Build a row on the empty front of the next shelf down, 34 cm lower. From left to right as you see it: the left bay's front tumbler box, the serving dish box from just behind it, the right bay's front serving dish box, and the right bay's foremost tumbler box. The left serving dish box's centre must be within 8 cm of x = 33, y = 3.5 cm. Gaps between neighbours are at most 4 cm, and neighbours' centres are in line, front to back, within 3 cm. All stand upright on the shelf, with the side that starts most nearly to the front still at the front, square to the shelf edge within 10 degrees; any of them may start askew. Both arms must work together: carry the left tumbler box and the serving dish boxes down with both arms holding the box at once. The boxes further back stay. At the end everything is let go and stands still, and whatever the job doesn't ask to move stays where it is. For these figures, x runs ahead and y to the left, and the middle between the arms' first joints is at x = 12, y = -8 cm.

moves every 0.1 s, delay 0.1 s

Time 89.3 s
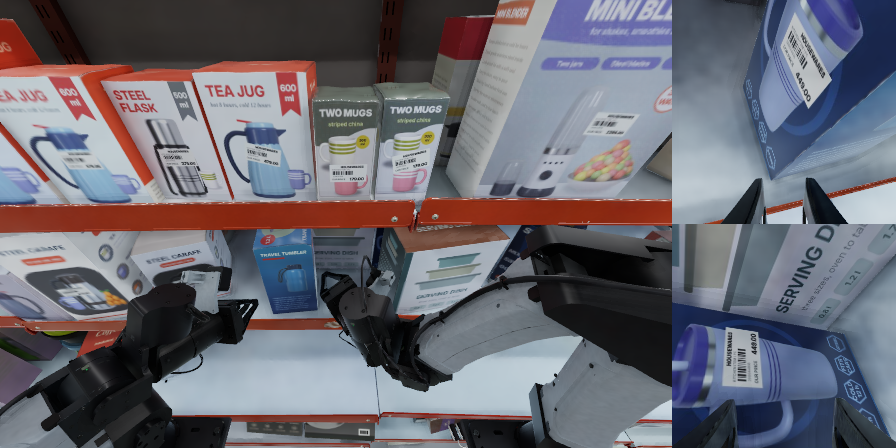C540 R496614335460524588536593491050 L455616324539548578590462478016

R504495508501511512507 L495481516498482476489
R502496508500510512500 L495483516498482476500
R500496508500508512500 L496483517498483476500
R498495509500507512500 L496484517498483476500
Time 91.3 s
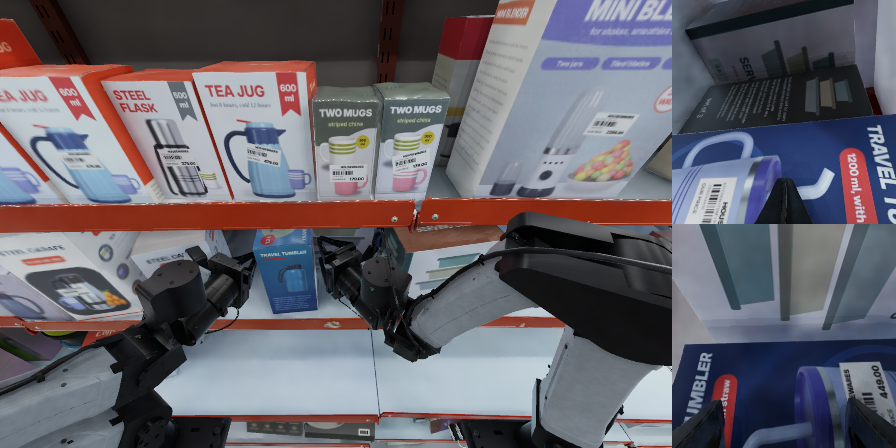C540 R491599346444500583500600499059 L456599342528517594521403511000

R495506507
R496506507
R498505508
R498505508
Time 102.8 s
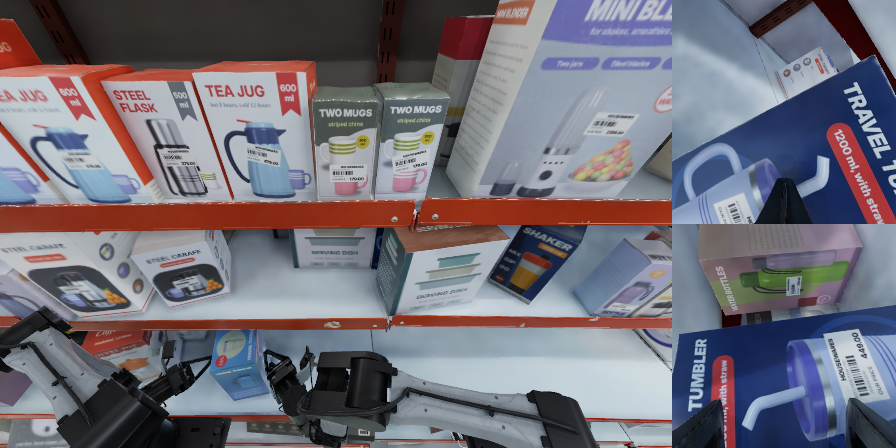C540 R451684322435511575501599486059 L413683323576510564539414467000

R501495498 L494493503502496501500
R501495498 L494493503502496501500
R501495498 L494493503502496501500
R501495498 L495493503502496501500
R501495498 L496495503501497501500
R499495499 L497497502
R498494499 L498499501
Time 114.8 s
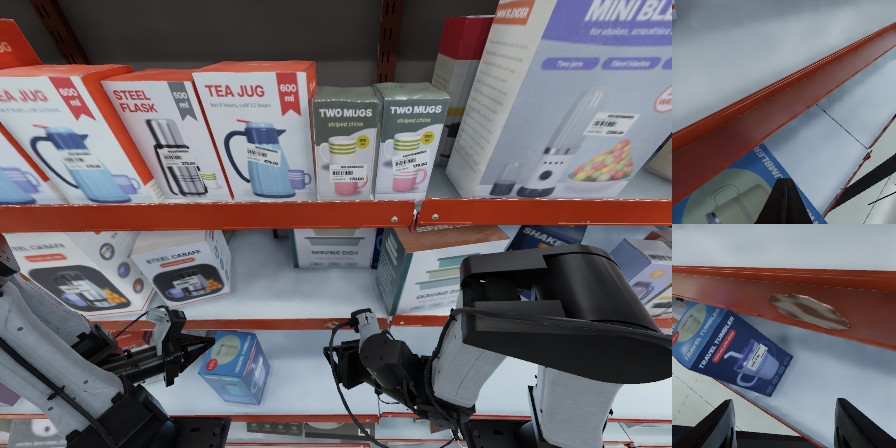C540 R498643311435551556576547545049 L430643317575540553565471430000

R513499494504486491494 L514488504503503499500
R513499495503488492500 L513489504503503499500
R510500494502489494500 L512490503502502497500
R509502494501491494500 L510491503502501497500
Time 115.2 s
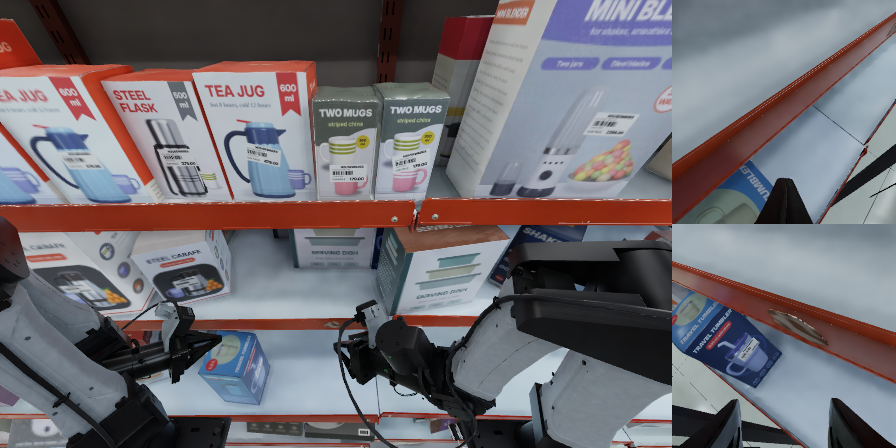C540 R503639312433553552574539555043 L434641317576541550562475426000

R505505493499493495500 L507492503501500496500
R505505494499493496500 L507493503501500496500
R507505495499494496500 L508493503502501497500
R509504495500494496500 L510492502502502497500
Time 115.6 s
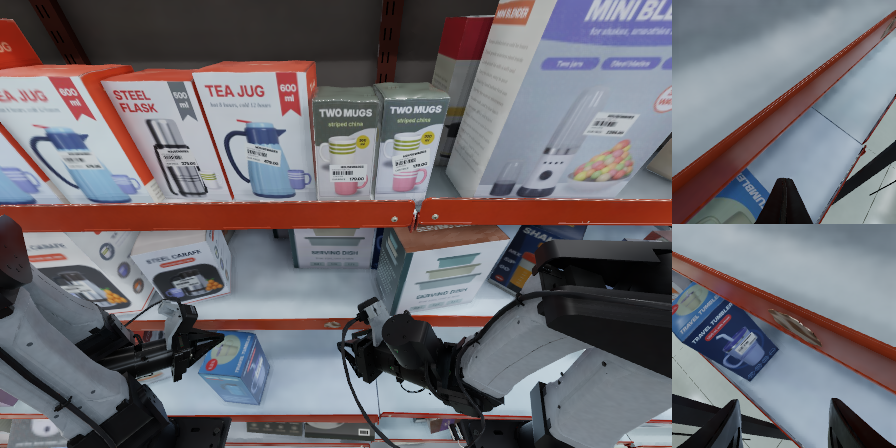C540 R505638312432554550572535560043 L436640317577542549561477424000

R508504495500494496500 L509492502502501497500
R505505495499495497500 L507493502501500496500
R503507494497496497500 L506494502501500496500
R502508493497496498500 L505495502501500496500
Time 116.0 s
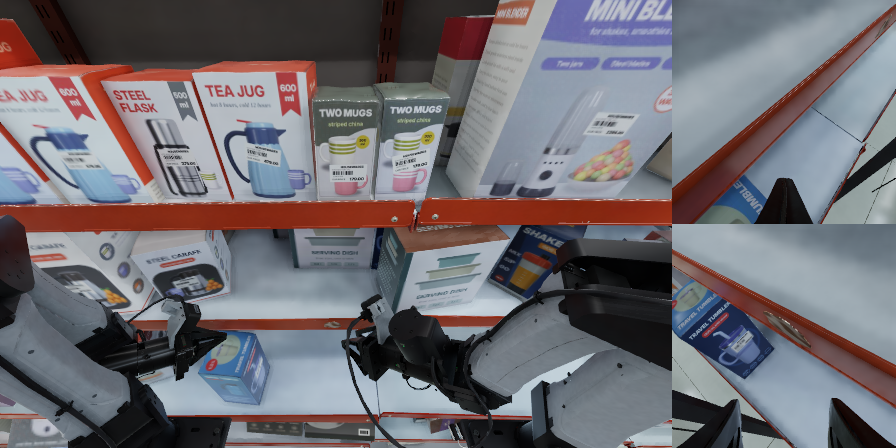C540 R507637313432554550571532563043 L437639317577542548560479423000

R501508494497497498500 L504495502501500496500
R501508494497498498500 L504495502501499496500
R501507495497498499500 L504496502501499496500
R501507495497498499500 L504496502501499496500
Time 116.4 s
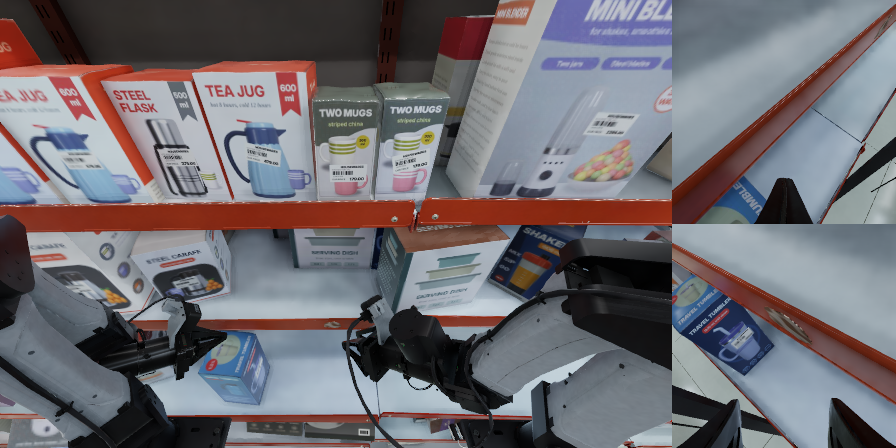C540 R507637312432554549570531564043 L437639317577542548560479423000

R501508495497498499500 L504495501501500495500
R501508495497498499500 L505495501501500495500
R502508495497498498500 L504495502501500496500
R502509495496499498500 L504495502501500496500
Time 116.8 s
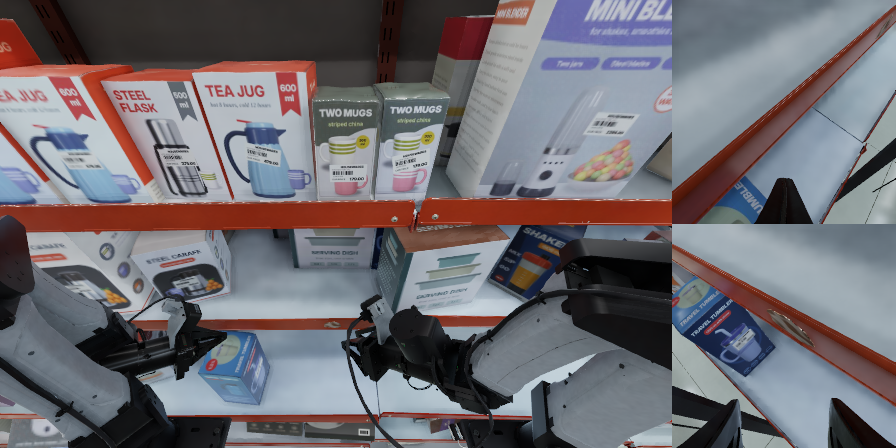C540 R506637312431554549570531565043 L437639317577542548560479423000

R502509495496499498500 L504496502501500496500
R502508495496499498500 L504496502501500496500
R502508495496499499500 L504495502501500496500
R501507496497499499500 L504495501501500495500
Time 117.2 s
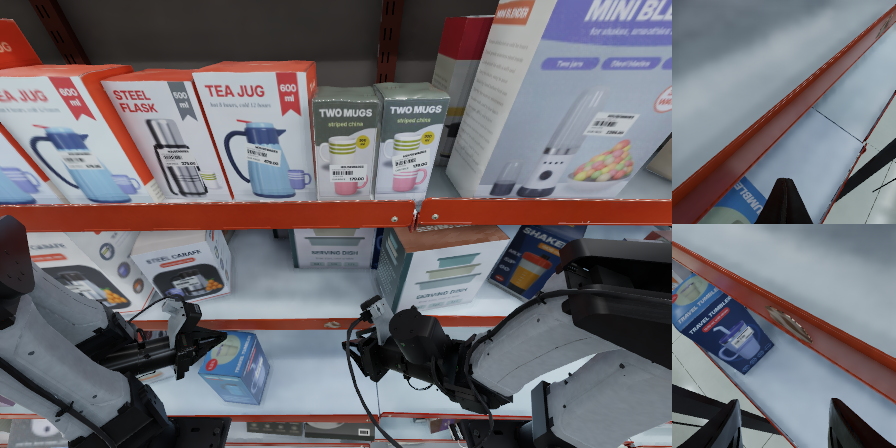C540 R507637312432554548570531564043 L437639317577542548560479423000

R501507496497499499500 L504495502501500496500
R507503497499496498494 L508493502502502497500
R512500499501494496494 L512491502503504498500
R520496499504489494492 L519487502504507500500
R524494498506485492495 L523486502505508501500
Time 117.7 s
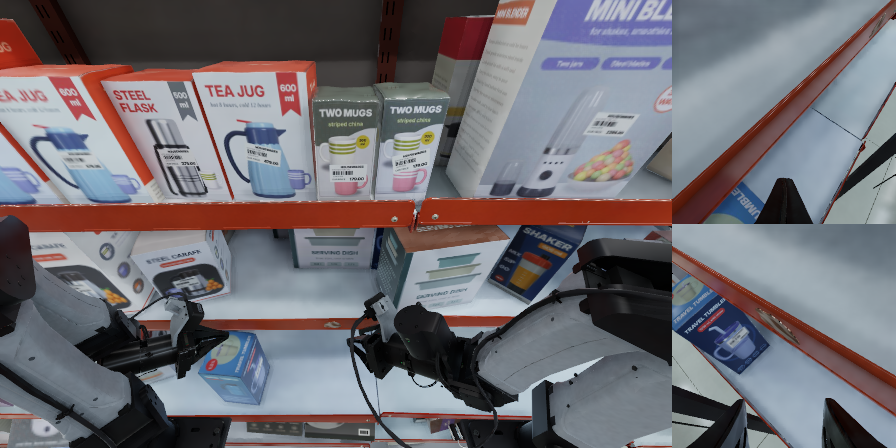C540 R510636314432555549570528566036 L439638317578543546557482420000

R526493497507483492492 L524485502505508501500
R524492496508481493494 L525486501503508499500
R522493495509481494492 L525487502502508499500
R521494495510481494495 L525487502501507499500
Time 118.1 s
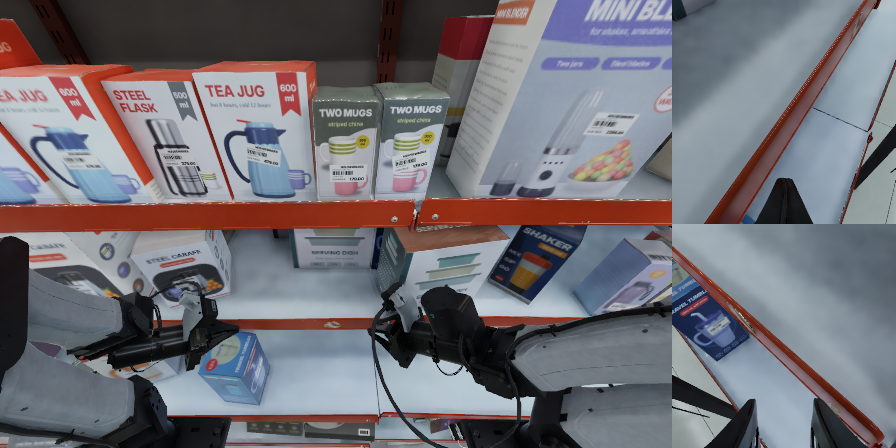C540 R520631317432556548566517574026 L446634319579545541548497412000

R521494496510482494492 L524488503500506499500
R522494497510483495494 L523490503500506500500
R523493497511484496492 L524491504500505501500
R524493497512484496494 L525491505500505502500
